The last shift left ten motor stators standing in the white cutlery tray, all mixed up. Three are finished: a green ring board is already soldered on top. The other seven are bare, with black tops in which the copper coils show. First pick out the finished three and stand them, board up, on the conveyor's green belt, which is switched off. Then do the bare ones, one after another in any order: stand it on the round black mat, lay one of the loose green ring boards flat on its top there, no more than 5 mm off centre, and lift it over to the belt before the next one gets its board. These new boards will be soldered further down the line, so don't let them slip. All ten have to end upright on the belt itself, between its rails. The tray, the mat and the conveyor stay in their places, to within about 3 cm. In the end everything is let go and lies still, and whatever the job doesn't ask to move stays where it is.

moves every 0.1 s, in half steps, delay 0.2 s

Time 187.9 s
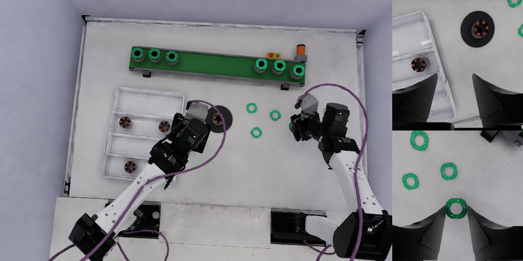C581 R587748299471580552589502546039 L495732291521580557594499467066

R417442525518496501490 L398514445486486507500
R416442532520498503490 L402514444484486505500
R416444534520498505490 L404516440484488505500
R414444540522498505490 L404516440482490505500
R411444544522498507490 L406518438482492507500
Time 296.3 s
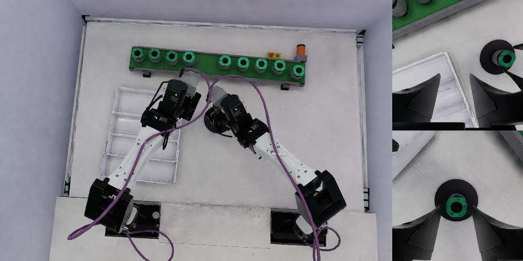C581 R520751308459577549577500564056 L490739319529577556589499455056

R530402472
R545422489 L524500494504500498510
R562442504496500496500 L546500491508500495510
R582456521496498496500 L571500485511500491508
R592458534496498496500 L591500480515502489500
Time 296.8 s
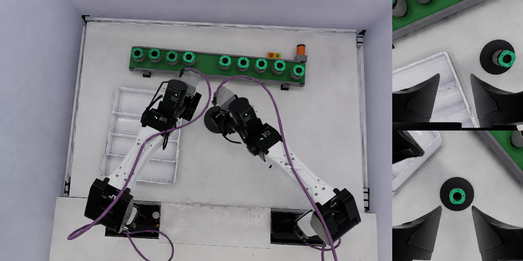C581 R524737304457574552577500564056 L491738320529577557590500456065

R592460532498494498500 L597506476515500487500
R584460531500490500500 L592514474513498487500
R578470527502488502500 L587520474513494487500
R572476525502488502500 L581524477513494489500
R549476519504488502500 L557526482509494491500
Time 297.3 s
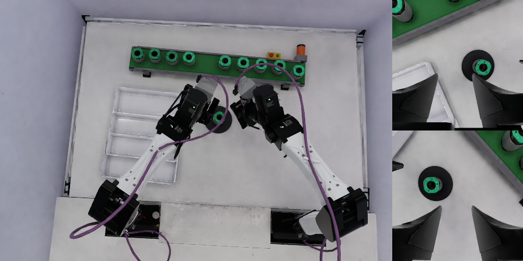C581 R543737311462578550580500560056 L508736317536568564588498453066

R529488510502488502500 L547528485508494493500
R514496505502488502500 L539530489508494493500
R508504503502488502500 L539532485506494494500
R510510503500490502500 L537536482506496496500
R508510503500492502500 L529538482
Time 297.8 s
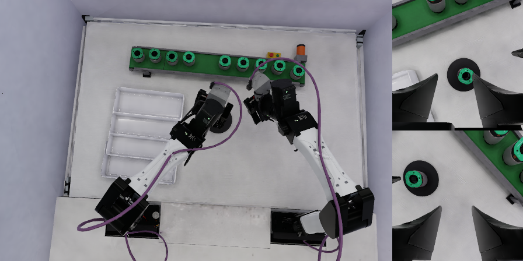C581 R550738314462578550579500561056 L518737315537563568589497454066

R508510501500492502500 L519536485
R504510500500494502500 L511538487
R502508500498494502500 L509538487
R504508500498494502500 L509540485500500498500
R502504500498494502500 L511540483
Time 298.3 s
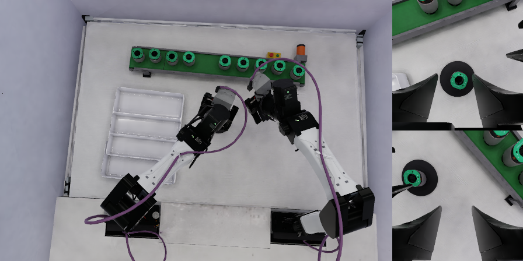C581 R551738314461577550578499562056 L523741315538560570589497455066

R502504500 L507536482
R502506500 L507530484
R500504498 L505524484
L503522484
L503524482
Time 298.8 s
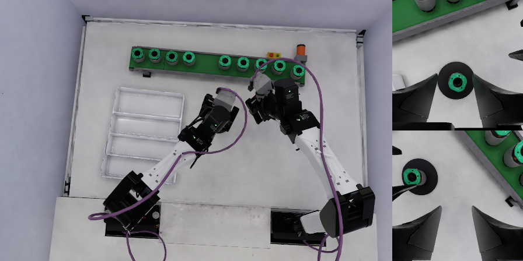C581 R551739314459577549577500564056 L524743315539560570589496455066

L503524482
L501522484
L501514490
L500506498
hold
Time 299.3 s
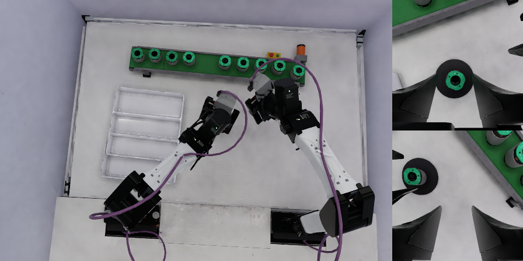C581 R551739314459577549576500565056 L524745313539561570589496454066

hold
hold
hold
hold
hold
hold
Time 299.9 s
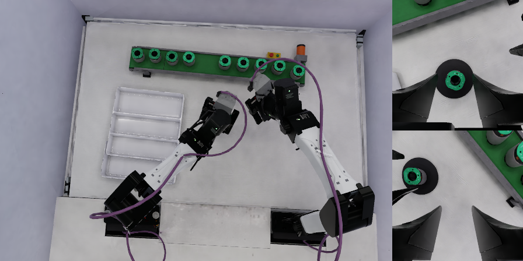C581 R551739314459577548576500565056 L524746313538560570589496455066

hold
L500518496496500504500
L500534494494500506500
L500536494494500506500
L500536494494500506500
L498528496494500506500
L498524498496498504500
L498522498496498504500
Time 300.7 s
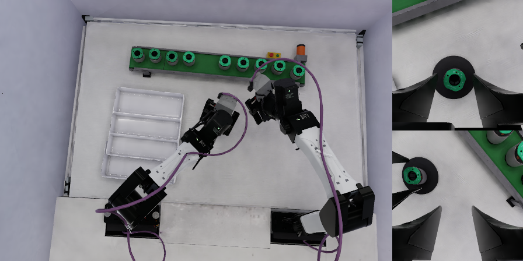C581 R551739314459577548576501565056 L524752312536564568589498454066

L498516498
L498514498498500502500
L498514498496500502500
L498518498
L498516498
